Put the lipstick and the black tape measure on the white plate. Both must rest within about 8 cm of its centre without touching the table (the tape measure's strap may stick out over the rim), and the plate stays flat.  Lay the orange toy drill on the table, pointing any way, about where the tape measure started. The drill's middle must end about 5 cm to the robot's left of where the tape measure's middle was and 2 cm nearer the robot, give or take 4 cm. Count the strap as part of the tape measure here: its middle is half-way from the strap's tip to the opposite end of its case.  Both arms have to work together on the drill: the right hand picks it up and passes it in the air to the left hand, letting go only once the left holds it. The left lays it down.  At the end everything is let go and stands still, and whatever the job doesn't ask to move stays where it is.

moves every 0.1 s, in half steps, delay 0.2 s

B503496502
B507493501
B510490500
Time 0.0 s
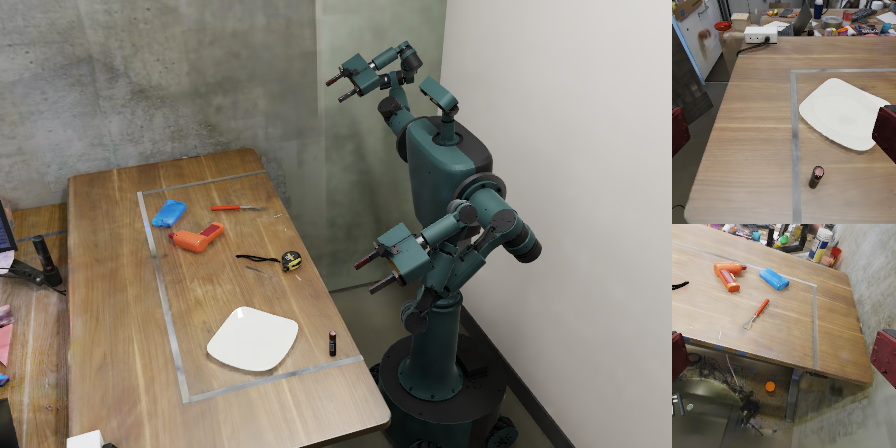C534 R498719774416545470455474586086e567735850 L516739543415544471468500595086e549772545 E500541

B512487500
B513487500
B513487500
B513487500
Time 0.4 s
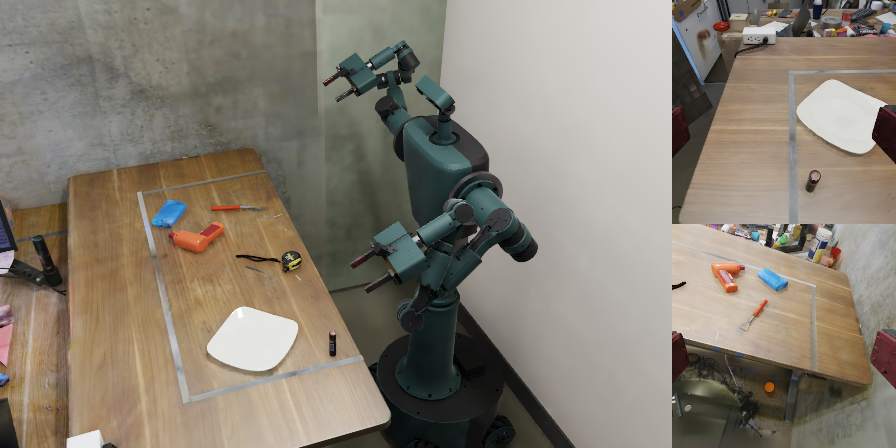C534 R495719775416545470455474586086e564735851 L513739545415544471468500595086e546772546 E500541

B513487500
B513486500
B512486500
B512486500
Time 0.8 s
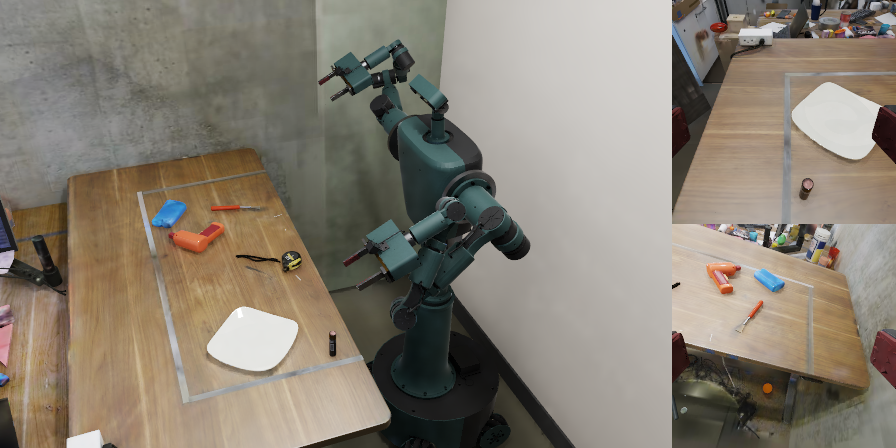C534 R491719778416545470455474586086e560735853 L509739547415544471468500595086e542772549 E500541

B512487500
B513487500
B513487500
B513487500
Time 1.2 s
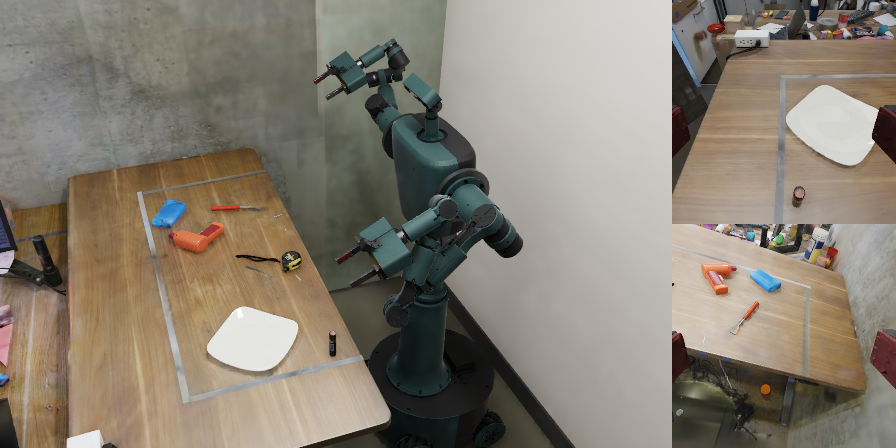C534 R487719780416545470455474586086e556735855 L504739549415544471468500595086e538772551 E500541

B513487500
B513487500
B513487500
B513487500
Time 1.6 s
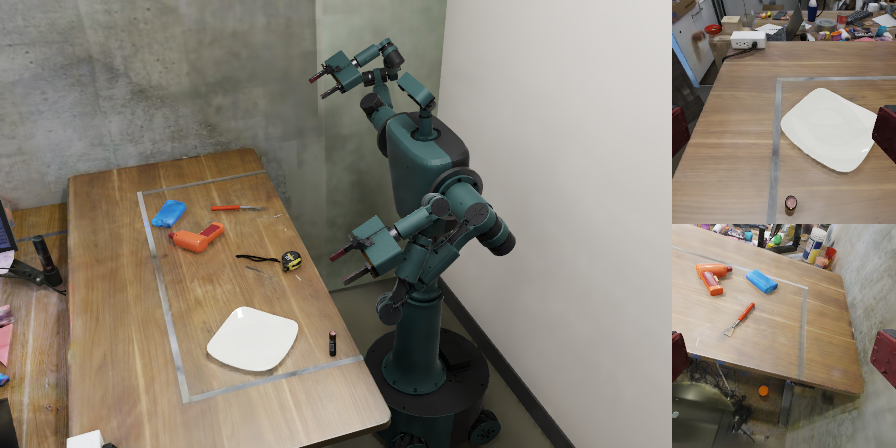C534 R483719782416545470455474586086e551735857 L500739551415544471468500595086e533772553 E500541

B513487500
B512487500
B512486500
B512486500
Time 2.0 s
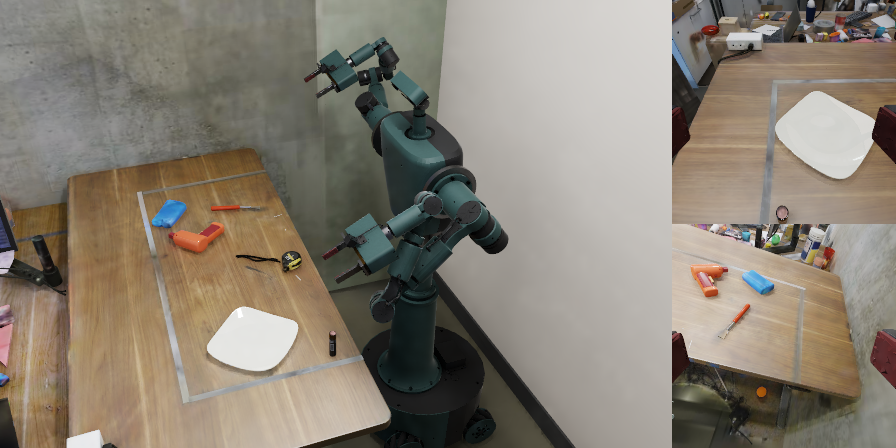C534 R478719784416545470455474586086e547735860 L496739553415544471468500595086e529772555 E500541

B513486500
B513487500
B513487500
B513487500
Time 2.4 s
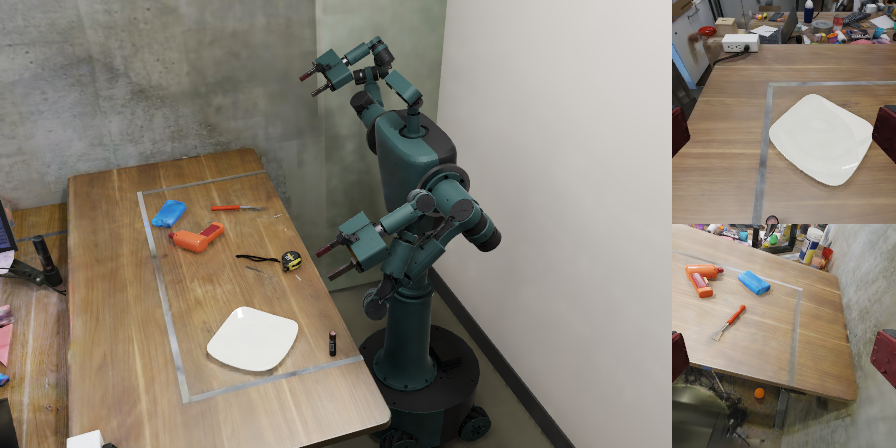C534 R474719786416545470455474586086e543735862 L492739556415544471468500595086e525772558 E500541

B513487500
B513487500
B509490500
B506493500
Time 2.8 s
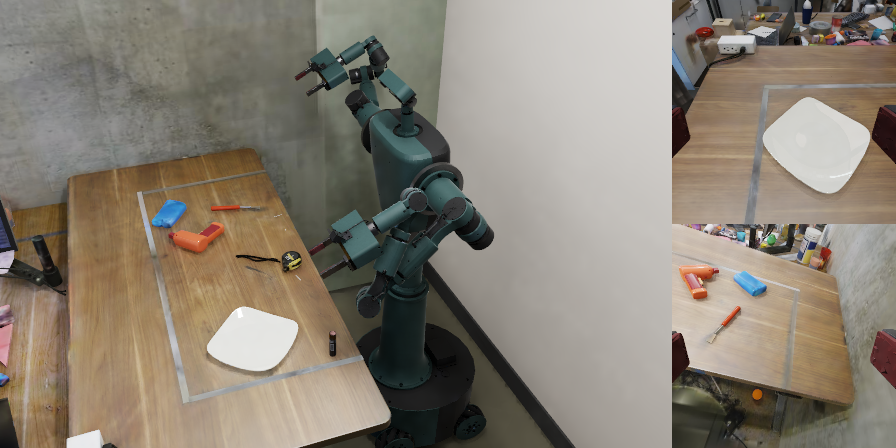C534 R470719789416545470455474586086e539735864 L487739558415544471468500595086e521772560 E500541

hold
hold
hold
hold
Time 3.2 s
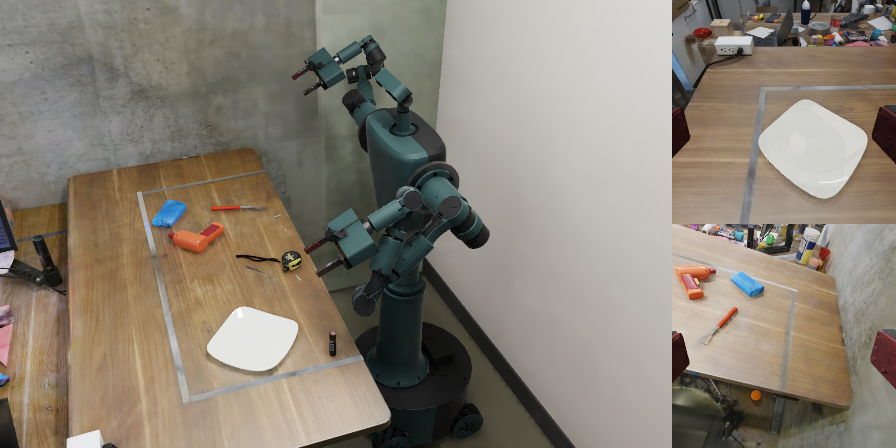C534 R468719790416545470455474586086e536735865 L485739559415544471468500595086e518772561 E500541

L494502506499502497500e499500502
L478506520492510491500e496500507
L458510541484518484500e491500514
L442518565481526476500e487498521
L430530586476536471500e485496526
L424540603473542467500e483496532
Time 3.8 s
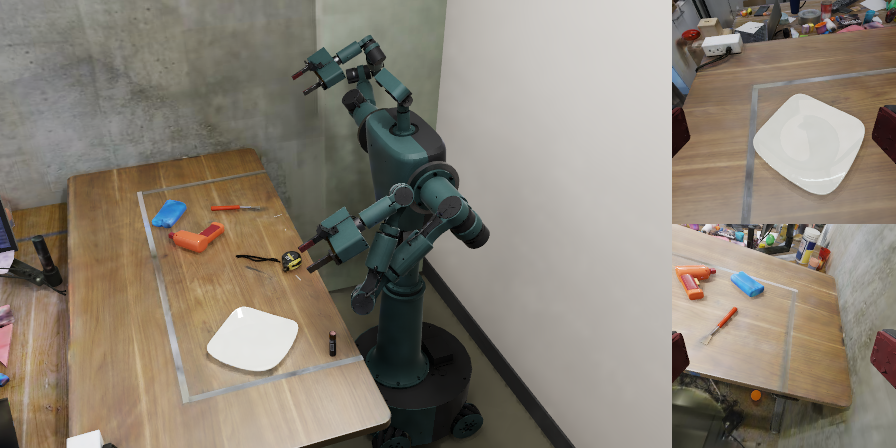C534 R468719790416545470455474586086e536735865 L479741565417549475478510597086e517772563 E500541

L425556618473548461500e479494537
L433570633474554459500e479492542
L445580640476556458500e479492542
L459590642479556457500e481490544
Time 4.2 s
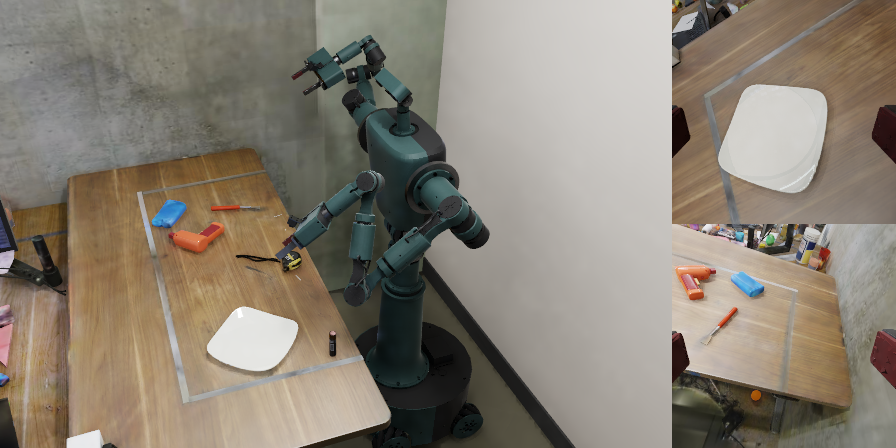C534 R467719790416545470455474586086e536735865 L463751589427568491517531593086e513771570 E500541

L477594640483556456500e481490544
L495596636489554458500e482490545
L509594626493550459500e485490543
L520588613495544460500e486488542
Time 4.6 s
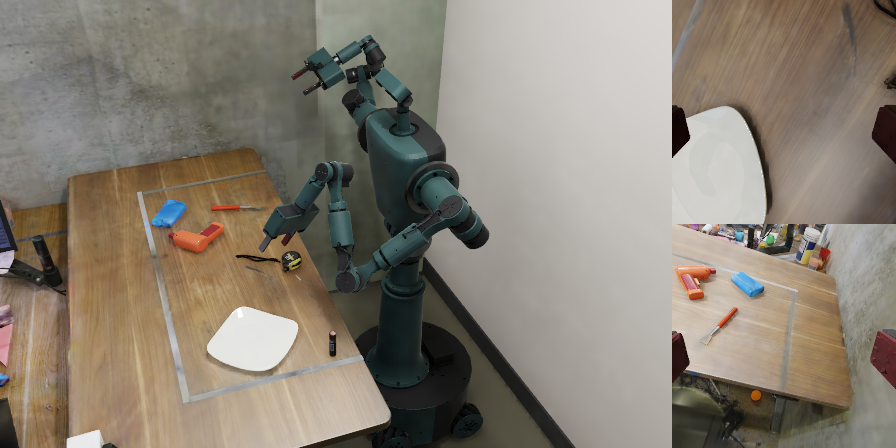C534 R467719790416545470455474586086e536735865 L455771620452588506564530571086e509769580 E500541

L528574596499536466500e489488537
L529562580502530471500e491490531
L526548560502522477500e493492527
L521534543501516484500e495494520
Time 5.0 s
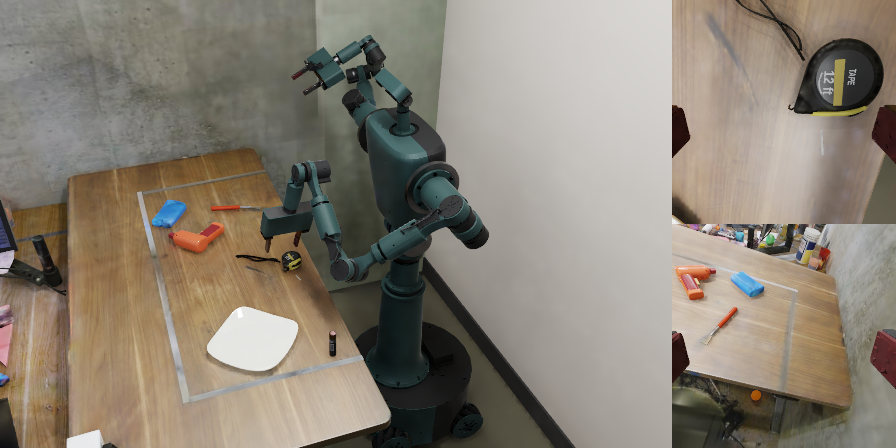C534 R467719790416545470455474586086e536735865 L460789643481597514588510546086e507767588 E500541

L512518525501510490500e496494511
L504506508e498498506
hold
hold
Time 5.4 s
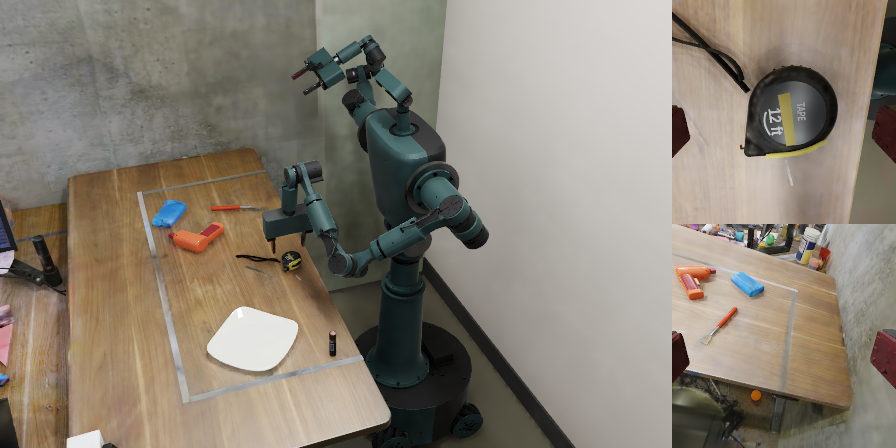C534 R467719790416545470455474586086e536735865 L463796650494599516593500536086e506766591 E500541

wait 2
L504512499
L509522499
L511526499e514540515
L509524499500502500500e516542522
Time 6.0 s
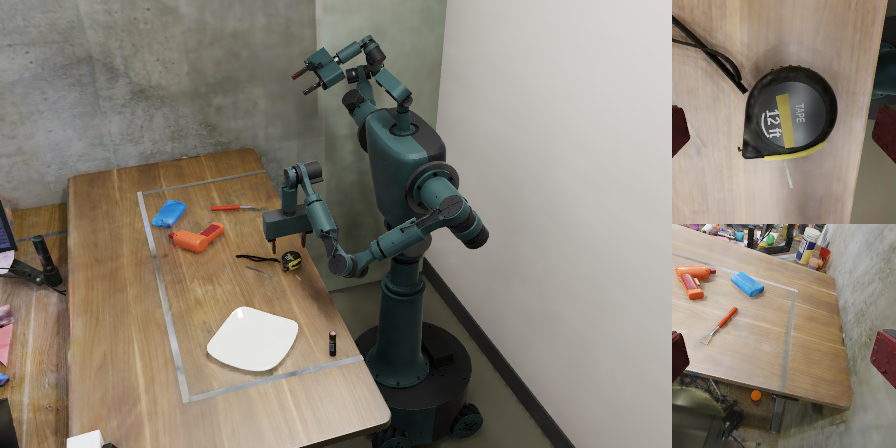C534 R467719790416545470455474586086e536735865 L464797650494599516593500536086e506767591 E500541

L506526500
L502528501
L500528500
L500526500e512528515
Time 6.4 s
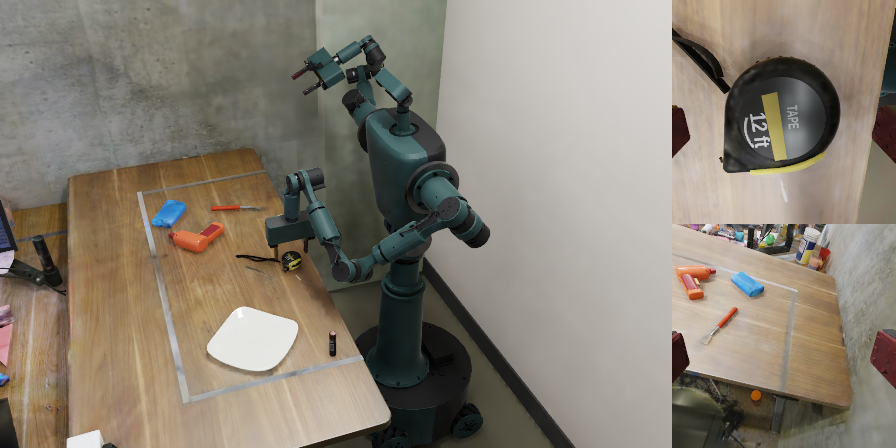C534 R467719790416545470455474586086e536735865 L465802650494599516594500535086e509774594 E500541

L500522500e514530522
L502520501
L502516501
L500508500500500500460
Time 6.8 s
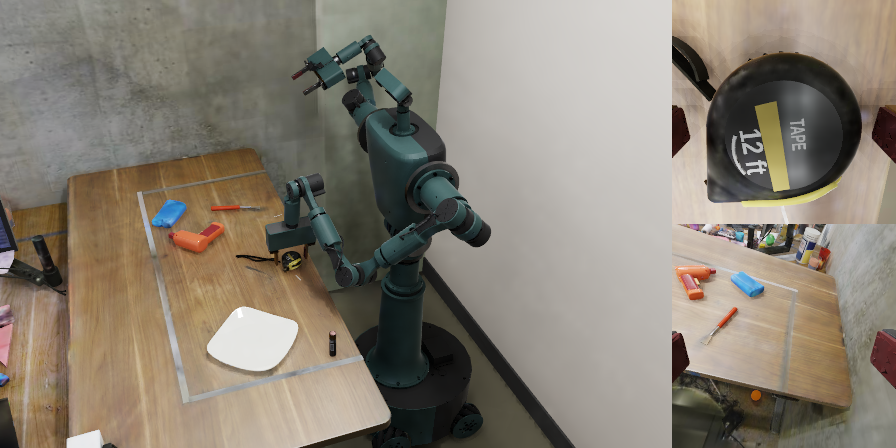C534 R467719790416545470455474586086e536735865 L465807650494599516594500535086e511778595 E500541

L500502500500500500460
L500500500500500500474
L500500500500500500483
L500500500500500500483
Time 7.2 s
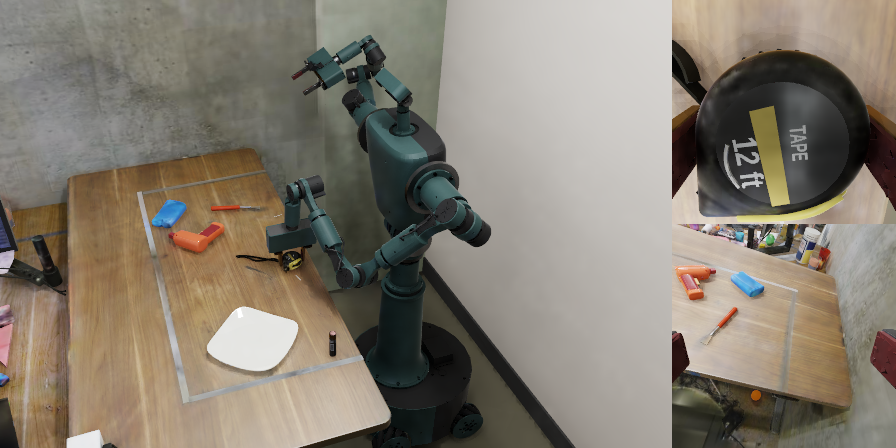C534 R467719790416545470455474586086e536735865 L465809650494599516594500535063e511780595 E500541

L500500500500500500483
L500488500
L500476500
L500474500e496496524
L500472500e497496527
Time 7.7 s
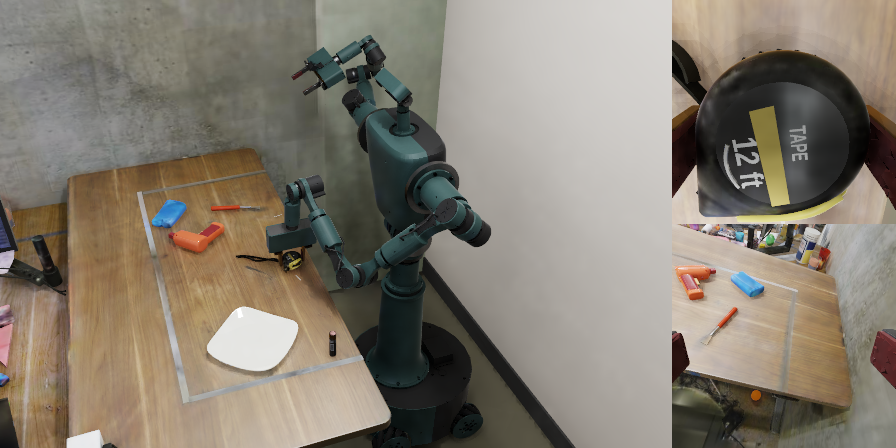C534 R467719790416545470455474586086e536735865 L466808650494599516594500535063e511779596 E500541

L501472503
L500474500
L500486500
hold
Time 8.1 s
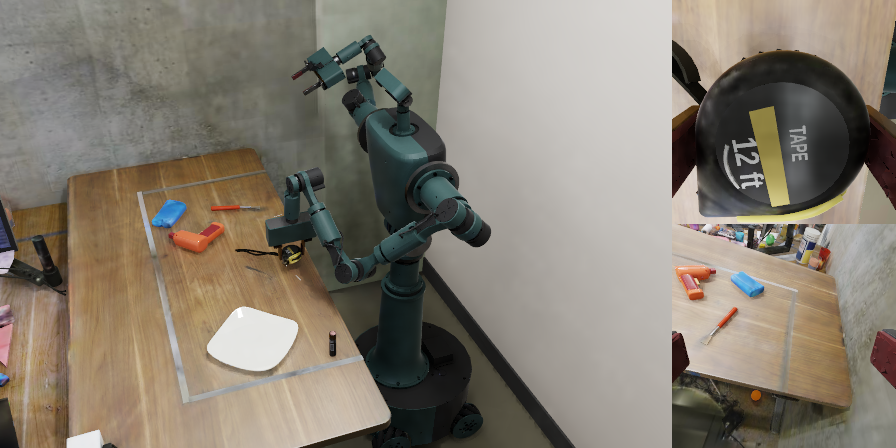C534 R467719790416545470455474586086e536735865 L466802650494599516594500535063e510778599 E500541

hold
hold
L493504483498494499490e499500489
L475510436498482499490e502502458
L456516377500466500490e509504419
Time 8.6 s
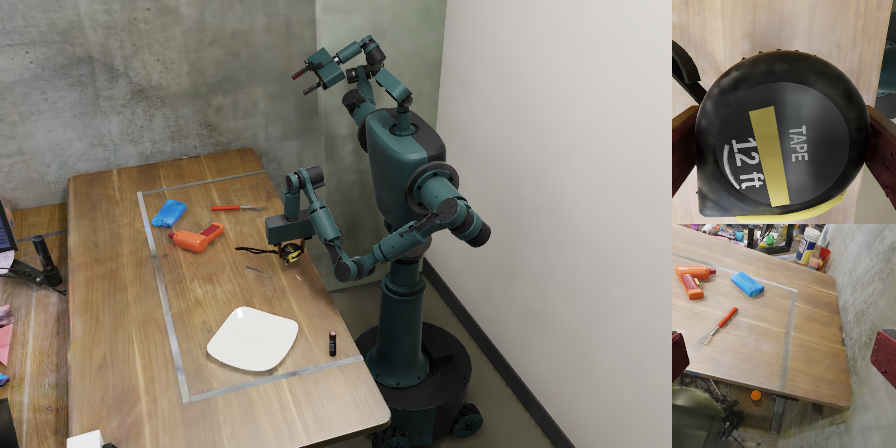C534 R467719790416545470455474586086e536735865 L465801650494599516593500536063e510777597 E500541

L446514325497452501490e518502388
L448502290496446505490e527492372
L457486267497442509490e539484363
L474472269496442511490e547478370
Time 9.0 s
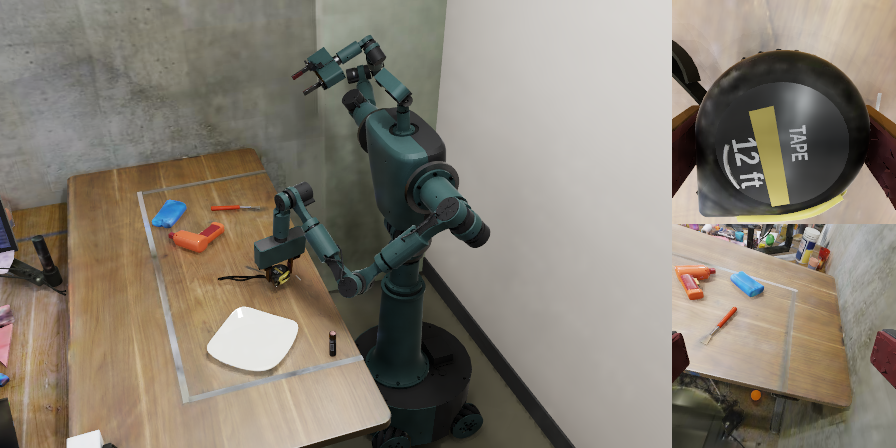C534 R468719790416545470455474586086e536735865 L456803620490599512580501560063e513777581 E500541

L488462289495450513490e549474388
L498460334496462511490e544476416
L503474399497476508490e528484450
L502490463499490504490e511494481
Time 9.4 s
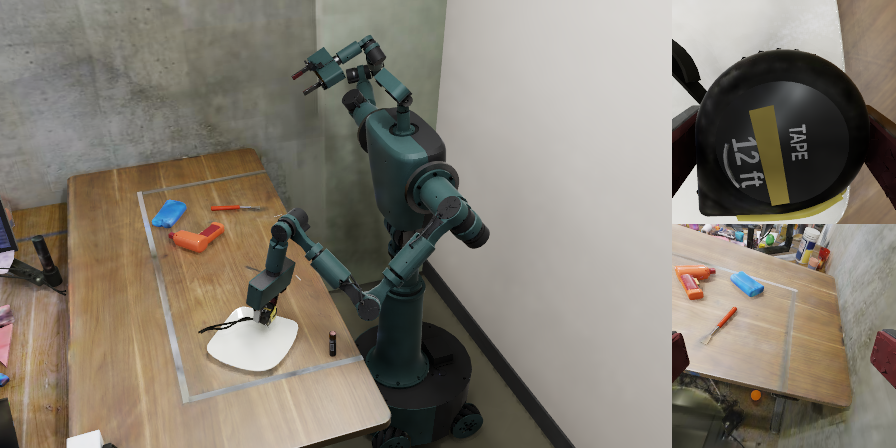C534 R467719790416545470455474586086e536735865 L451797574478598503550508586063e521773556 E500541

L500498494
hold
hold
hold
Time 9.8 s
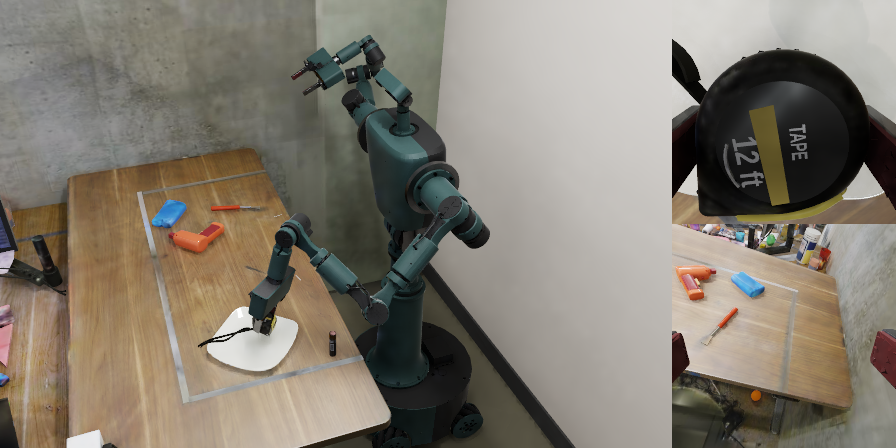C534 R467719789416545470455474586086e536735865 L452795565475597500542510590063e525771550 E500541

L500512500
L500524500
L500528500
L500528500
L500528500
L500530500
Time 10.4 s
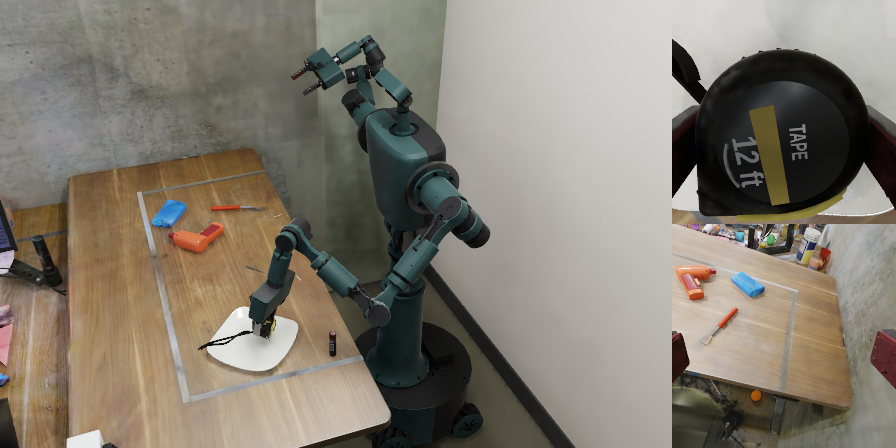C534 R467719790416545470455474586086e536735865 L451799565475597501542510590063e526773550 E500541

L502530501
L502518501
L500512500
L500514500
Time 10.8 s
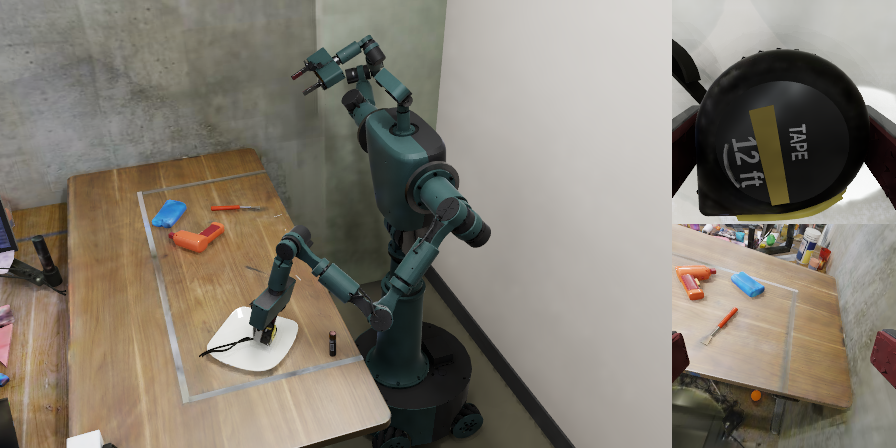C534 R467719790416545470455474586086e536735865 L452805566475597501542510590063e528776550 E500541

L500508500500500500518
L500502500500500500518
L500502500500502500509
hold
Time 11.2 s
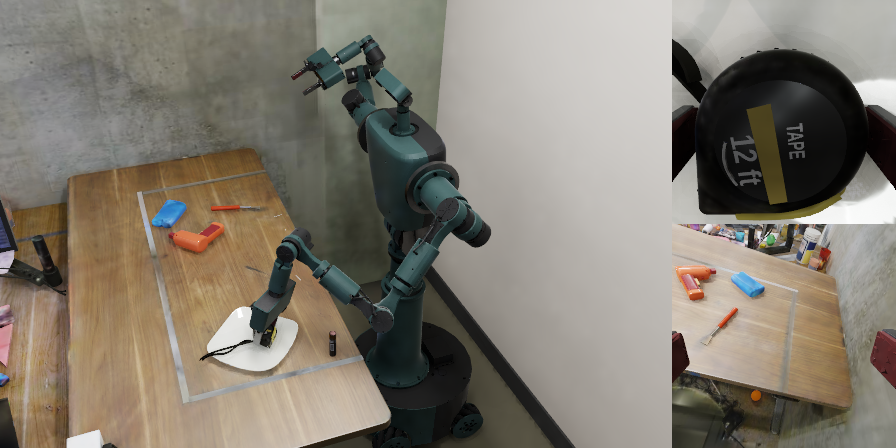C534 R467719790416545470455474586086e536735865 L451806566475597501542510590075e529777550 E500541

hold
hold
L500488500
L500476500
L500472500
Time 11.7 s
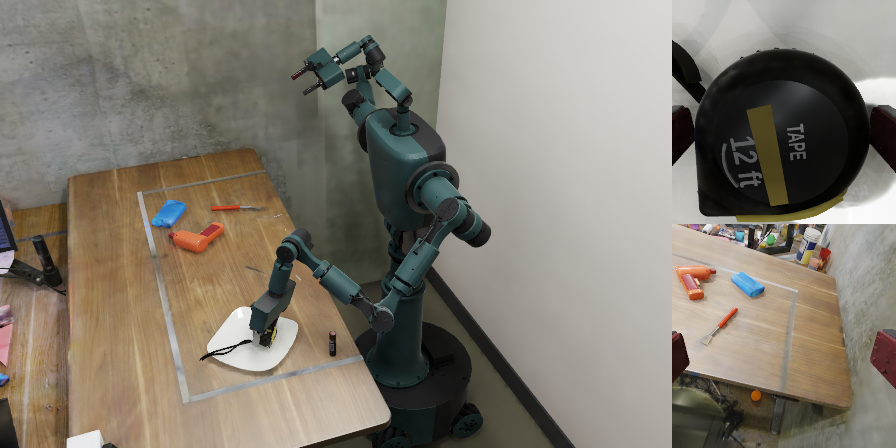C534 R467719790416545470455474586086e536735865 L452806566475597501543510590080e529777550 E500541

L500472500
L498480499
L498480499
L500474500
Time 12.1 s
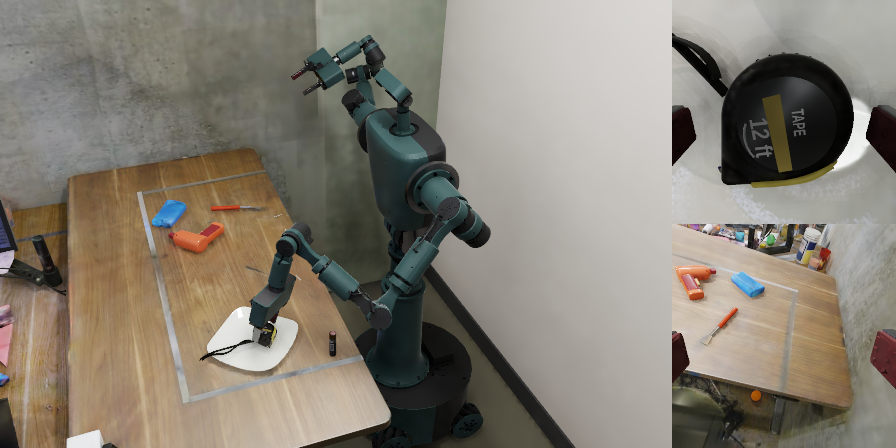C534 R467719790416545470455474586086e536735865 L452801565475597501543511590080e527774550 E500541

L500472500
L500472500
L500480500
L500492500
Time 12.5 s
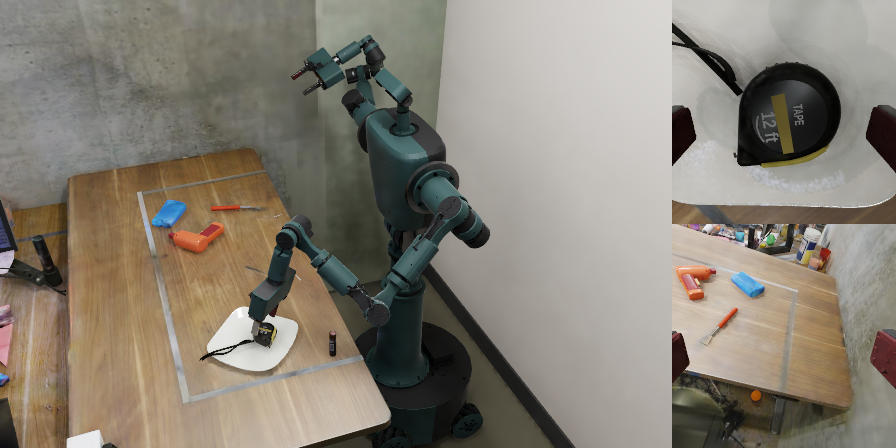C534 R467719790416545470455474586086e536735865 L452795566474597501543511589080e526772550 E500541

hold
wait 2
L506500494502496501500e507500492
L529496478506488502500e528500467
L559490463510480501500e555498441
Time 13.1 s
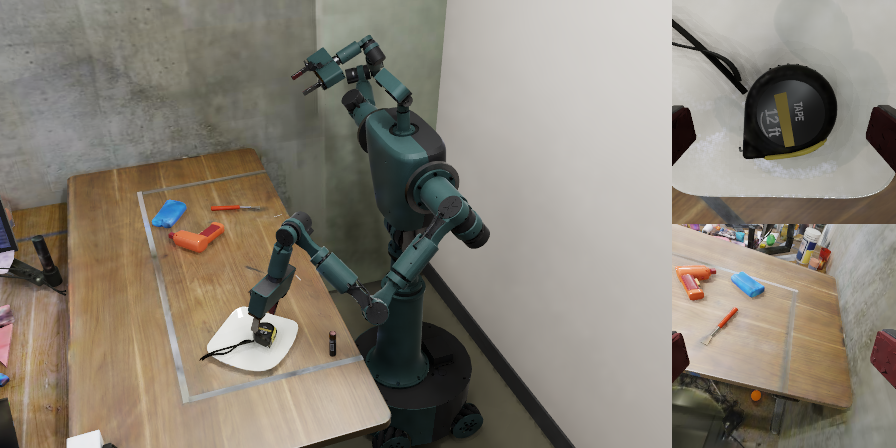C534 R467719790416545470455474586086e536735865 L452793565474597501543510590080e526770549 E500541

L588484452511474499500e578490421
L611482454509472499500e598482413
L627484463508474496500e607472416
L632486473504476493500e607464427
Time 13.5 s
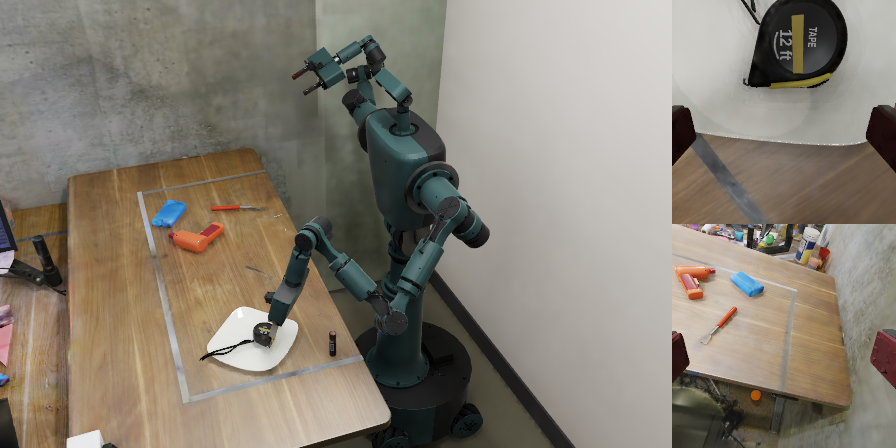C534 R468719790416545470455474586086e536735865 L466790558473596504527504596080e537768537 E500541

L623488485501480490500e596458442
L601492495499486489500e572462461
L565498497498492493500e546476478
L524500498e520492492
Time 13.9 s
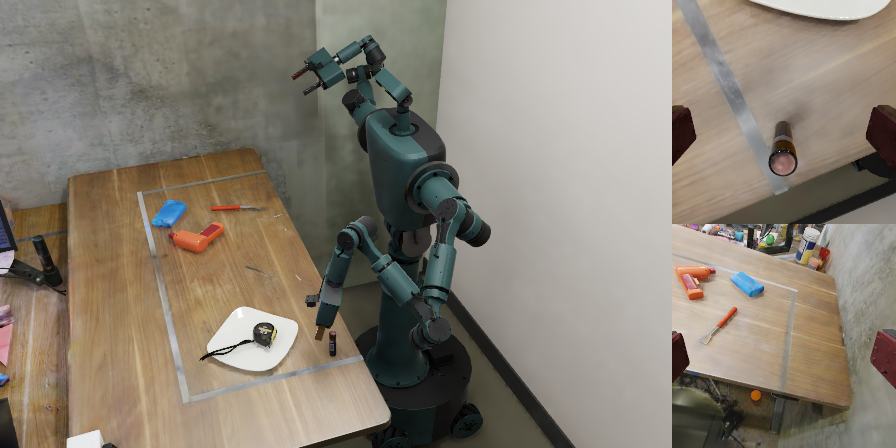C534 R467719790416545470455474586086e536735865 L493787554478597503510500599080e558761523 E500541

hold
hold
hold
hold
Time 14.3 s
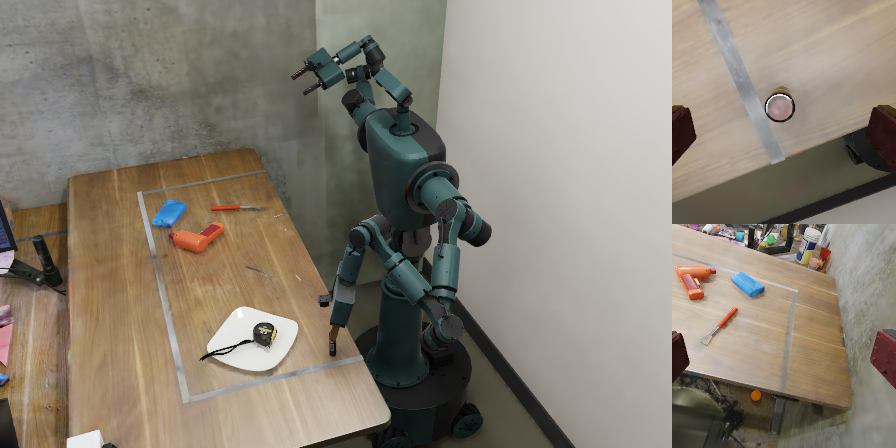C534 R467719790416545470455474586086e536735865 L499787553479598501508500600080e563759520 E500541

L498512499500500500465
L496524499500500500465
L496528501500500500480
L497520501500500500495
L500522500
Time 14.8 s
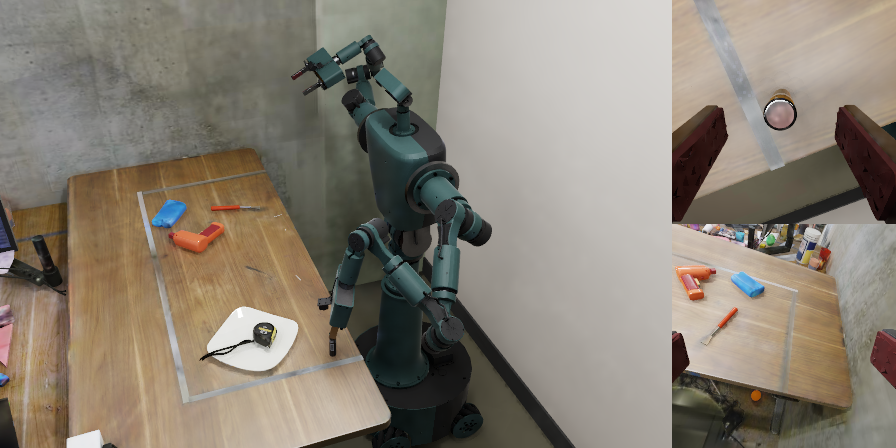C534 R467719790416545470455474586086e536735865 L498790553479598501507500600049e564761521 E500541

L500526500
L500528500
L500526500
L500524500
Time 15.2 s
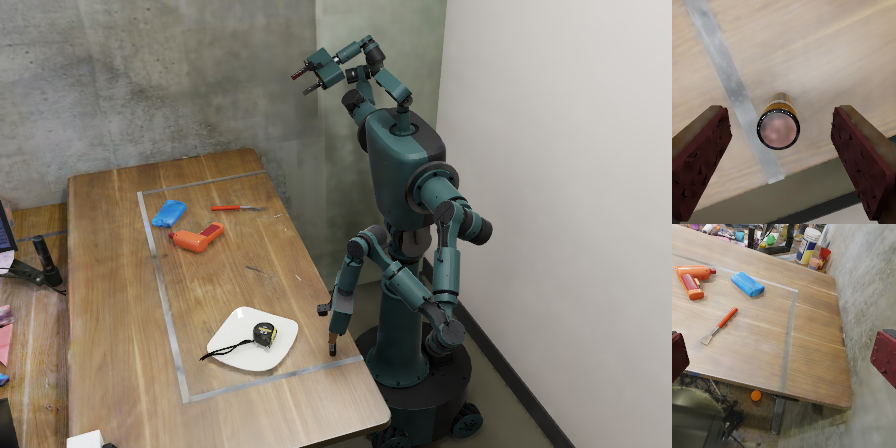C534 R467719790416545470455474586086e536735865 L498795553479598502507500600046e566764521 E500541

L500516500
L500512500
L500514500
L500508500500500500462
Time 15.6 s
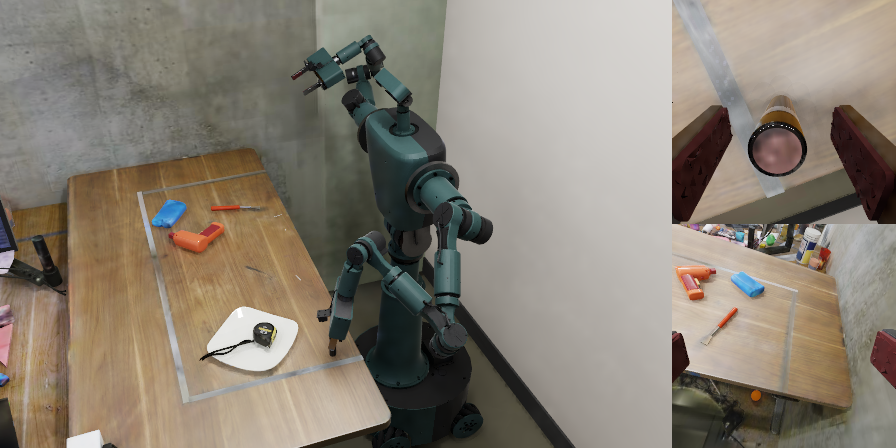C534 R467719790416545470455474586086e536735865 L498799553479598502507500600046e567766521 E500541

L500502500500500500462
L500500500500500500478
L500500500500500500491
L500500500500500500491
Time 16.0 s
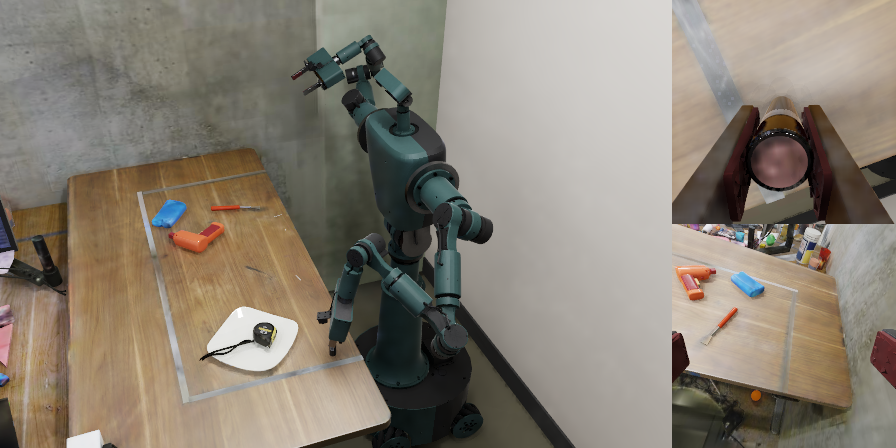C534 R467719790416545470455474586086e536735865 L498800553479598502507500600018e568767522 E500541

L500500500500500500491
L500488500
L500476500
L500472500
L500472500
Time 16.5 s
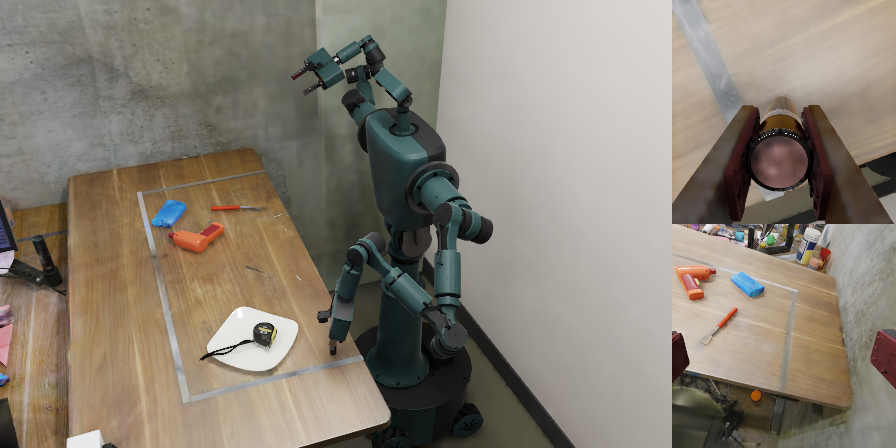C534 R467719790416545470455474586086e536735865 L498799554480598502508500600018e567766521 E500541

L500472500
L500474500
L498486499
hold
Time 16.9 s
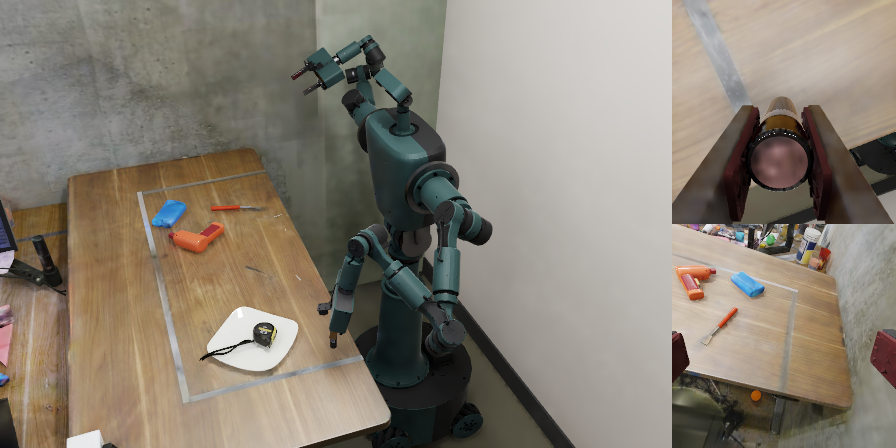C534 R467719790416545470455474586086e536735865 L498793554479598502508500600018e565763521 E500541

hold
hold
L492500497e495504502
L465494490501494504490e480512510
L432488483502488511490e459520520
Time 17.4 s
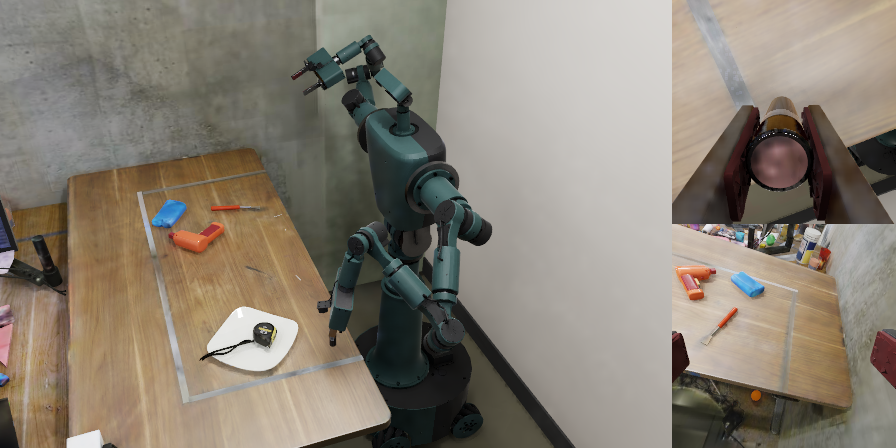C534 R467719790416545470455474586086e536735865 L497792554479598502508500600018e564762521 E500541

L406484478504486514490e441528530
L392480477504482514490e424528543
L381478482505480515490e408526557
L381482490505480510490e400518569
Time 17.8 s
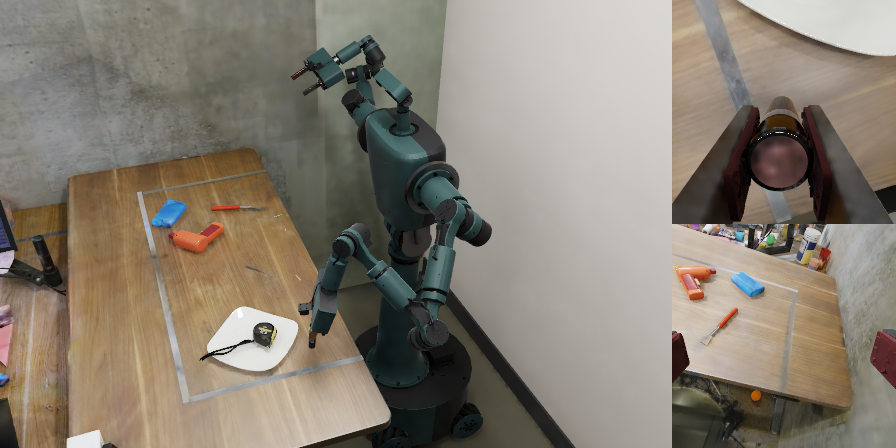C534 R467719789416545470455474586086e536735865 L482789549472596501498499600018e554766527 E500541

L387486503505482504490e396506580
L393488522504486499490e394496590
L406494539502490494490e401486597
L420496553501494492490e410478600
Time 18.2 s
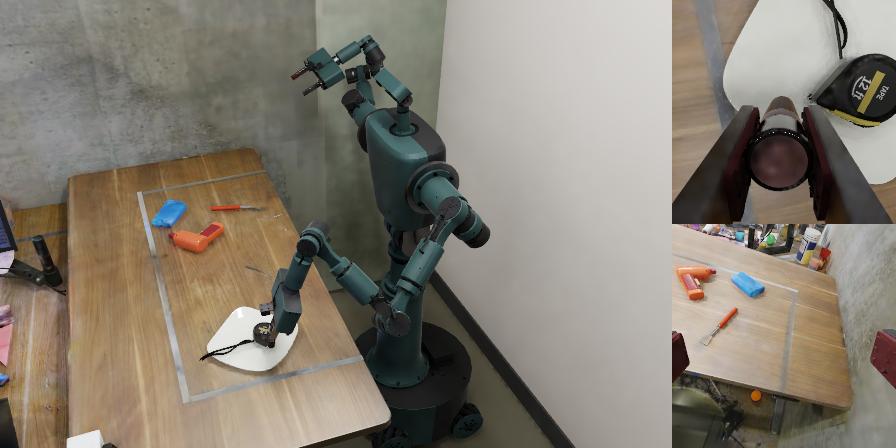C534 R467719789416545470455474586086e536735865 L457786547467594499484495599018e533769542 E500541

L437496560500498489490e427472595
L452496566498500487490e437466588
L466496562496502488490e454470577
L479494548494504492490e470476557
